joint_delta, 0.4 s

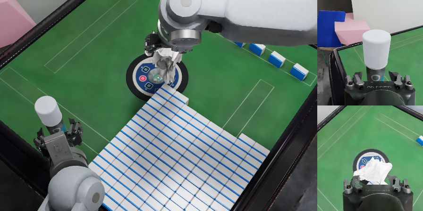R joints 19 31 -57 99 153 -7 82, 560 -364 228, 36 -24 -90, -67 -74 -7, 70. L joints 14 -62 49 -94 -83 19 -50, 636 -49 144, 80 -28 -53, -34 -94 -1, 69. Camera 137 76 987, 36 -36 -86, -70 -72 0

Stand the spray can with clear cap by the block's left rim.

R498442496600487378433478 L508514499463495498479512
